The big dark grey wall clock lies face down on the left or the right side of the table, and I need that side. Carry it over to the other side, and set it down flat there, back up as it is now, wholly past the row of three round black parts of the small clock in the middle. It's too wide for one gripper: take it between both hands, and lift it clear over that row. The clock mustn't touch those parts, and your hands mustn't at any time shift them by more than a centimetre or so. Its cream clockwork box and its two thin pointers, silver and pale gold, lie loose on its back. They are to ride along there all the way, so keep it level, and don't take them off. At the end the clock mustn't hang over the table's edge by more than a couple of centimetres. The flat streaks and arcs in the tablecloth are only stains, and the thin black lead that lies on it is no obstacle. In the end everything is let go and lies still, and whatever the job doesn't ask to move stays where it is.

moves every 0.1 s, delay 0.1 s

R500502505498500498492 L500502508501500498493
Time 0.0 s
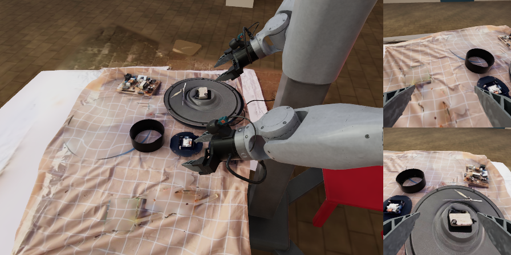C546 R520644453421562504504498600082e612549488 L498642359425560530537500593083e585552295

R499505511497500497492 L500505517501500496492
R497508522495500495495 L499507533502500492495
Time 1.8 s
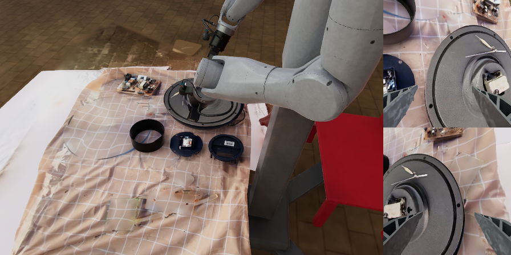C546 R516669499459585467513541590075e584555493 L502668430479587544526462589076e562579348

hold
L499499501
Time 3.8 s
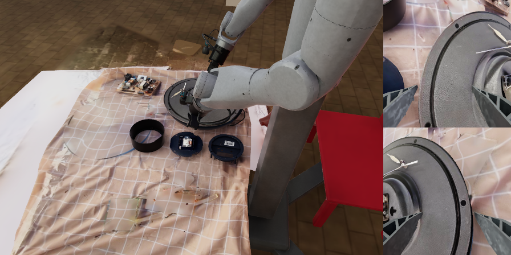C546 R515682493459585467514541590075e575564483 L502680434479587544526462589076e553578354

hold
hold
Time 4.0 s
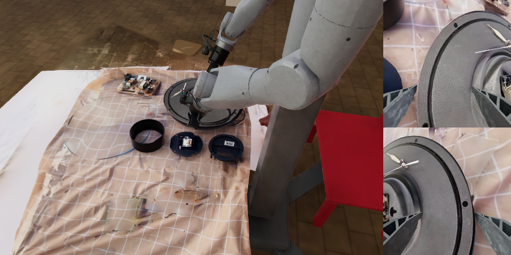C546 R515682492459585468514541590075e575564483 L502680434479587544526462589076e553578354

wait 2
Re500500500 Le498500497
R499500498 L501499502
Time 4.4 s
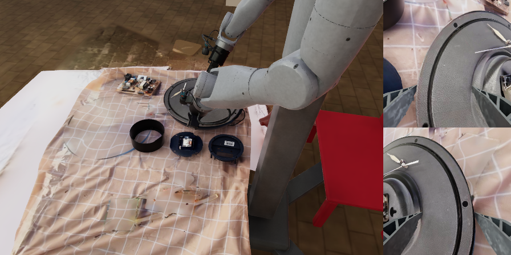C546 R515682492459585468514541590075e575564483 L502681435479587544526462589076e552578354

R499500495 L502498505
R499500496e502500500 L502499505e498500500
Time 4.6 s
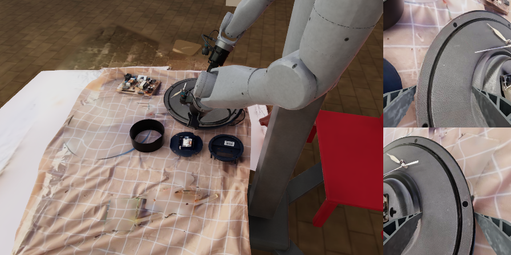C546 R515682492459585468514541590075e575564483 L502681434479587544527462589076e552578354

R499500494 L503498508
R499500494e501500500 L503497507e497500500
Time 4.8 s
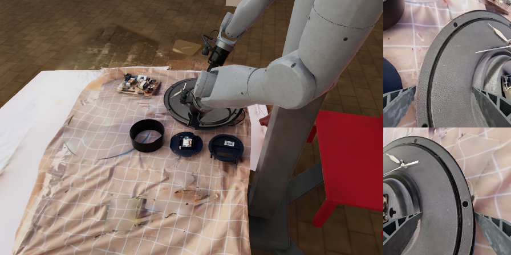C546 R515682492458585469515540590075e576564483 L502681435478588543527463589076e552578354

R498500492 L503496510
R498497491 L503494510
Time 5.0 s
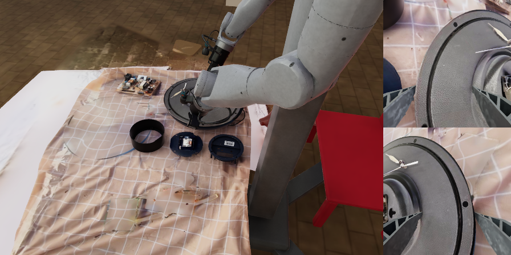C546 R515682492459586469515540590075e576564484 L502681435478588542527463589076e551578354

R497495490 L503491511
R497491491 L503486512
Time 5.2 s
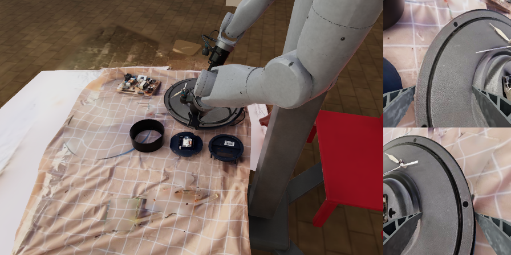C546 R516682492459586470515539591075e577563484 L502681435478588542527464590076e551578354

R496489491 L503484511503500500500
R496488491498498501500 L503484510504500500500
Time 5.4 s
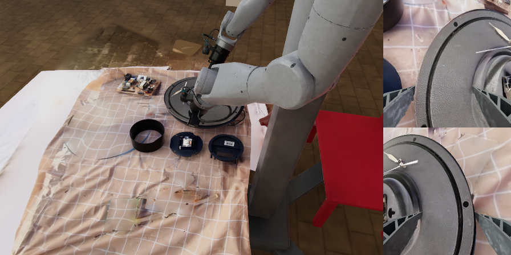C546 R516681492459586470516539591076e579562486 L502679435478588541527465590077e552578354

R496489491498498501500 L503485510503500499500
R495492491498499502500 L503489510503500499500
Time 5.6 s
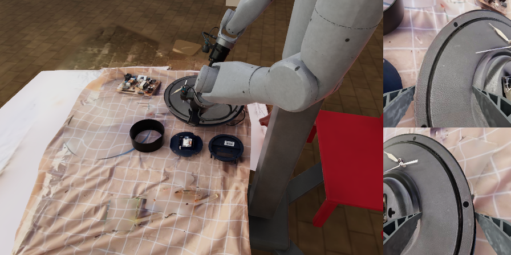C546 R516679492460586470515539591076e581561487 L502677435478588542527464590077e553578353

R496496491498500502500 L502492510503500499500
R496498490 L503494509503500499500
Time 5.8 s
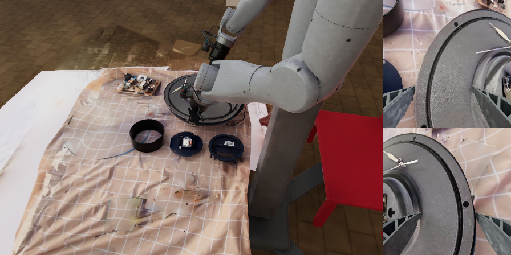C546 R516678492459586470515539591076e582560488 L502676435478588542527464590077e553578352

R495498491497499501500 L503494510503500499500
R495498491497499501500 L503494510503500500500
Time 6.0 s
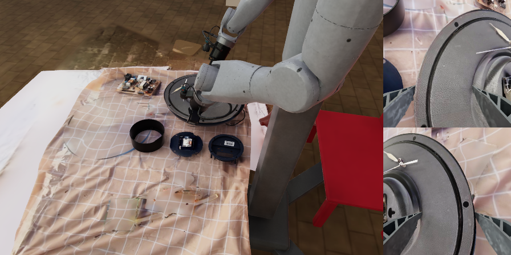C546 R516678492459586470515539591076e582560488 L502676435478588542527464590077e553578352

R495498491 L503494510
R496499490 L504495509
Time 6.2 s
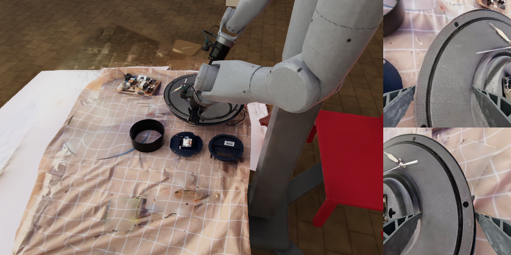C546 R516678492459586469515539591076e582560488 L502676435478588542526464590077e553578352

R496499490 L503495509
R496499490 L503494510
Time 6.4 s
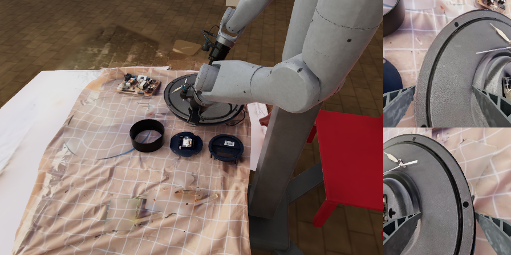C546 R516678492459586469515539591076e582560488 L502676435478588542526464590077e554578352

R496499490 L503494510
R496499490 L503495509
R496499490 L503495509
R496499490 L503494510
R496493490 L503488510
R496487490 L503482509
R495477489 L503473508503501499500
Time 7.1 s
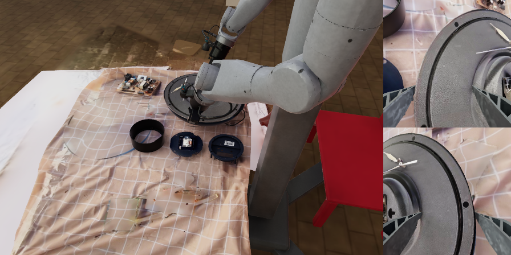C546 R516676492459586470515539591076e583559489 L502675435478588541527465590077e554579351

R495470487 L503467506503500499500
R492467475498498502500 L499465494504499499500
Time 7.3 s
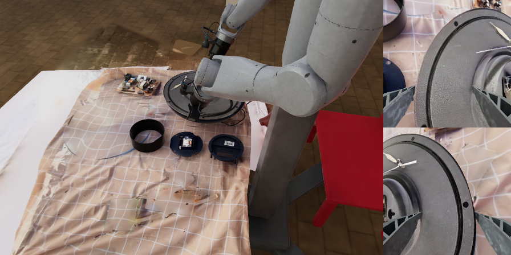C546 R515672492459586470516539591076e587556491 L502670434478588541527465590077e556579349

R490468463498497501500 L497466482504499499500
R486477446498496501500 L493476465503499500500
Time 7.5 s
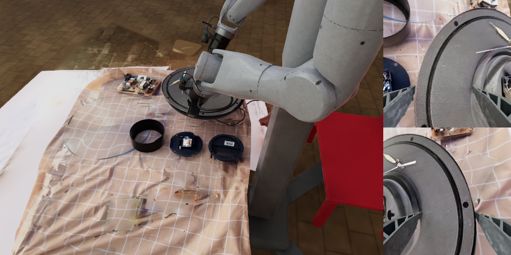C546 R514666488459586470515539591076e590553494 L501664431478588542526464590077e559579345

R483484439498496501500 L492484458504498500500
R481491432497496501500 L492493451503498499500
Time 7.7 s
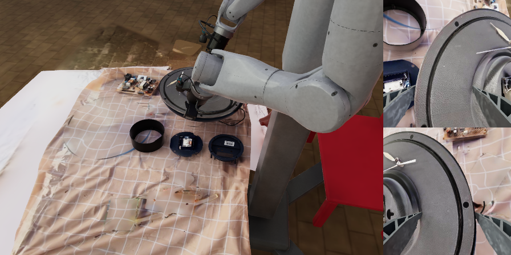C546 R512662480460587471514537592076e592551494 L499660422477588542525463590077e561579338

R480494431497497502500 L491497450502498499500
R480495430497497502500 L491498449502498499500
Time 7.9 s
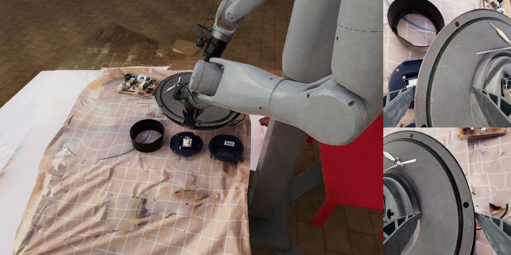C546 R509662469461587470512537592076e593554492 L497660411477587543523463590077e563578330

R480495430497496501500 L491498449503498499500
R479495430497496501500 L491498449503498499500
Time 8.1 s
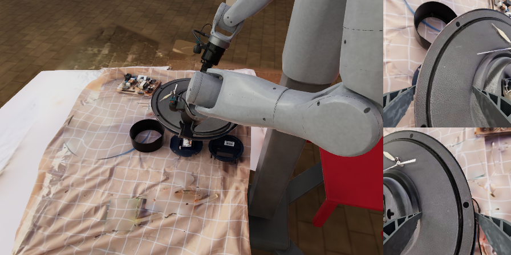C546 R506662458461587470511536593076e592557489 L495660400476587543522462590077e563576322

R478494430497497501500 L490498449
R478493430496497501500 L490498449502498500500
